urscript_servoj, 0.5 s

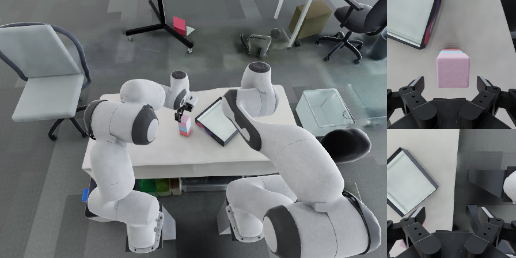R joints 1 -41 0 -154 0 112 45, 324 -247 403, -2 1 -100, -100 -1 2, 85. L joints -17 21 -7 -121 5 141 46, 531 24 198, 0 2 -100, -88 47 1, 85. Camera -162 -6 1209, 51 -2 -86, -8 -100 -2
servoj([0.0129, -0.7143, -0.0057, -2.6819, 0.0015, 1.9485, 0.7823]) # right
rq_move(0) # right
servoj([-0.2895, 0.3658, -0.1209, -2.1093, 0.0946, 2.4609, 0.7990]) # left
rq_move(0) # left

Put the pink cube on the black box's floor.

servoj([0.0443, -0.4663, 0.1509, -2.5666, 0.0874, 2.0940, 1.0569]) # right
servoj([-0.1108, 0.0592, -0.0682, -2.3856, 0.0006, 2.4402, 1.1020]) # left
rq_move(1) # left
